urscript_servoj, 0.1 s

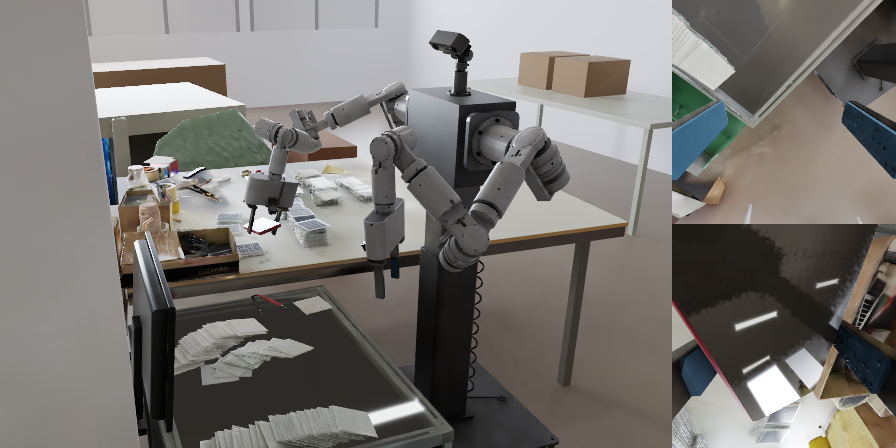R joints -26 76 40 -75 41 105 -55, 531 -270 176, 23 -9 -97, 97 10 22, 75. L joints -142 -66 125 -107 -64 133 -14, 404 423 275, -7 0 -100, -69 -73 5, 94. Camera 985 1678 921, -32 -88 -34, -94 34 0
servoj([-0.4574, 1.3193, 0.6975, -1.3042, 0.7097, 1.8303, -0.9602]) # right
rq_move(53) # right
servoj([-2.4738, -1.1542, 2.1796, -1.8748, -1.1145, 2.3146, -0.2462]) # left
rq_move(0) # left

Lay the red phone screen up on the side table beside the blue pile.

servoj([-0.5736, 1.3935, 0.5509, -1.2491, 0.6329, 1.9504, -0.8929]) # right
rq_move(84) # right
rq_move(2) # left
